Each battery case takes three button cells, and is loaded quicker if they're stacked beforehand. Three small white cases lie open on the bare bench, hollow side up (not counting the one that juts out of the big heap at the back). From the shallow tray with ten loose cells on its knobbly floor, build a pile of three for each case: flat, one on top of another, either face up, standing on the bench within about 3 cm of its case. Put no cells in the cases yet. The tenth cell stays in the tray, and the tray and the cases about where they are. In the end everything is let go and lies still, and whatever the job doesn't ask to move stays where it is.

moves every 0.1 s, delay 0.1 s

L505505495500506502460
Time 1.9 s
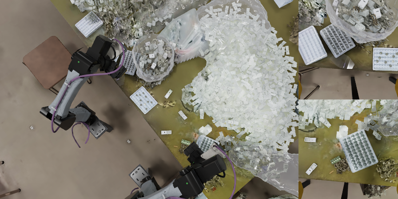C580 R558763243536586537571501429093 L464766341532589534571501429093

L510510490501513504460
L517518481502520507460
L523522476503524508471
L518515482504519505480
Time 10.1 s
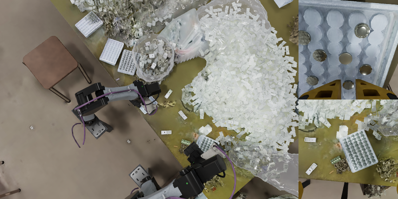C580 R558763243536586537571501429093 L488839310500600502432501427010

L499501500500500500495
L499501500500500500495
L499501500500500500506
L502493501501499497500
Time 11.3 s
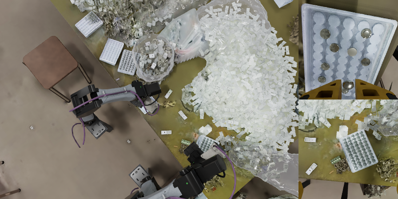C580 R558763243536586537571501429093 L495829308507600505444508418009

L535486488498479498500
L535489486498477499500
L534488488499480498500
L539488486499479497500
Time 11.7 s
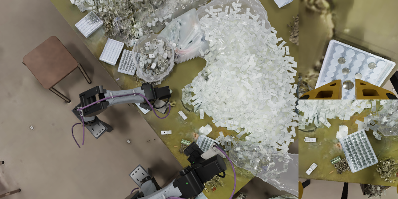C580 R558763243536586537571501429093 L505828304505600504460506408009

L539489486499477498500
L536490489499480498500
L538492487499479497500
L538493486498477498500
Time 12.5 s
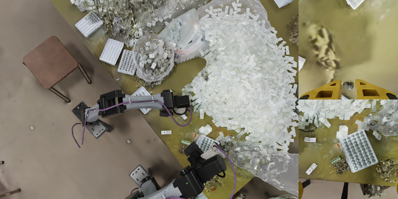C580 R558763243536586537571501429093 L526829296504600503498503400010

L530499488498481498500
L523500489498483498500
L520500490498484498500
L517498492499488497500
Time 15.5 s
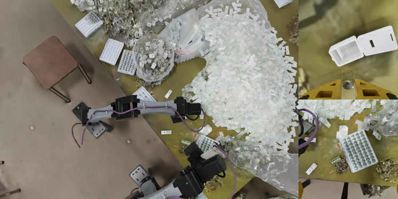C580 R558763243536586537571501429093 L536838291499600502522503402010

L498506503
L498507502
L498506503500500502500
L498506503
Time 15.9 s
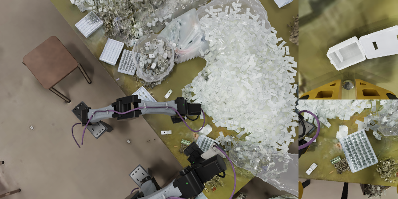C580 R558763243536586537571501429093 L535839291498600502522503402010

L498505502
L498502503
L499502503
L499502503
L499502503
L498502502
L498502502
L499502501
L499501501
L499501500
L499502500
L499501500
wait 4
L499501500500500500514
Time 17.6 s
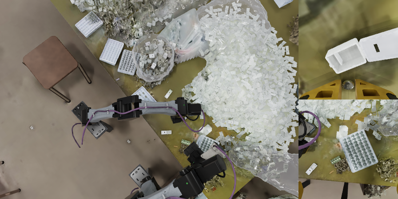C580 R558763243536586537571501429093 L535840291498600502521503402010

L499501500500500500511
L499501500499500500506
hold
L499502500
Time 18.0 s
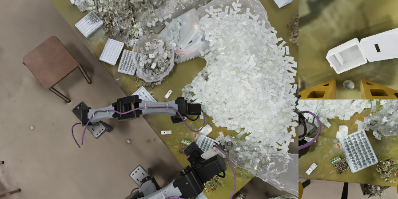C580 R558763243536586537571501429093 L535840291497600503521503402020

hold
L501493500500500498500
L503485500500499496500
L503478500500499495500
L503470500500500493500
L497463503500500493500
L491455506501501493500
L482453513501502492500
L474452519501502491500
L473457520501502491500
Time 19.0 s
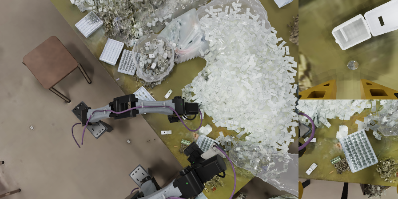C580 R558763243536586537571501429093 L529836292496600502519503402020

L476464521502502489500
L479470521502503487500
L479475520502503488500
L480477522503503487500
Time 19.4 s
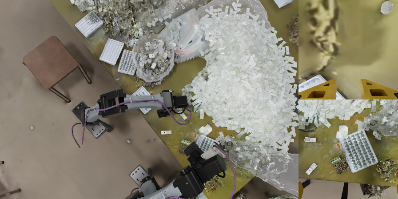C580 R558763243536586537571501429093 L515832298494600502518503402020

L482479522503504486500
L482481520503504486500
L494480516503503487500
L500483514503503487500
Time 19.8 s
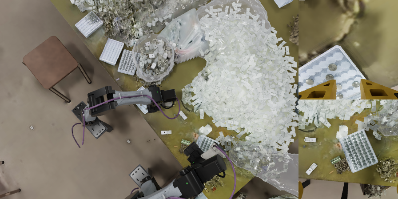C580 R558763243536586537571501429093 L502832304496600502516503401020

L502486512504503487500
L497489512503502488500
L499487512503502489500
L507487511503501489500
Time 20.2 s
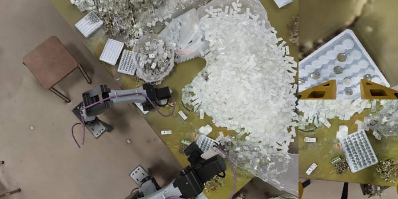C580 R558763243536586537571501429093 L498834306498600502514503401020

L511488509503501490500
L512489508503501491500
L511491508502500493500
L509494508502500494500
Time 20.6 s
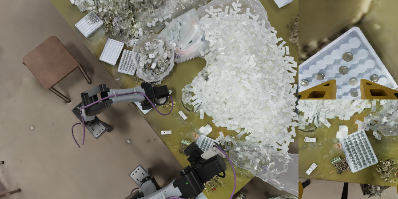C580 R558763243536586537571501429093 L498835307499600503512503401020

L508497507502499495500
L509497506502499495500
L508496505501499495500
L508496505501499495500
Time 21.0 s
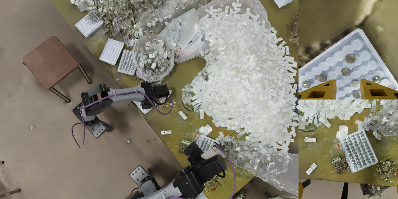C580 R558763243536586537571501429093 L498835308499600503512503401020

L508495505501499495500
L508494505502499495500
L508494505501500495500
L507495504501500495500
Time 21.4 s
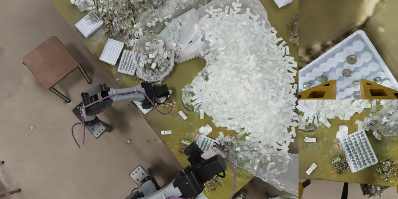C580 R558763243536586537571501429093 L499835308501600503513503401020

L505495503501500496500
L504495501501500497500
L502495500
L501495499
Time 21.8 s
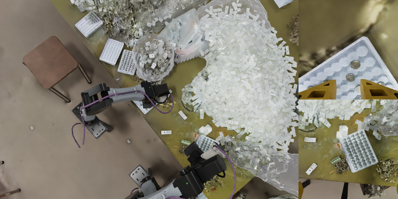C580 R558763243536586537571501429093 L500835309502600504513504401020

L501495499
L500495499
L500496499
L501497499
hold
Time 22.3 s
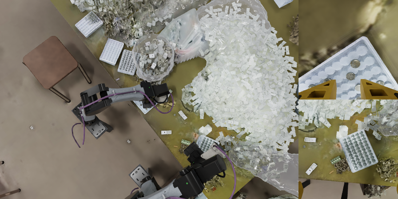C580 R558763243536586537571501429093 L500834309504600504513504401020

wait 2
L499504498499500501500
L499507496499500502500
L498510496499500503500
L497512496498499504500
L496514496498499505500
L495516496498500506500
L495517496498500506500
L495519496498500506500
L495518496498499506500
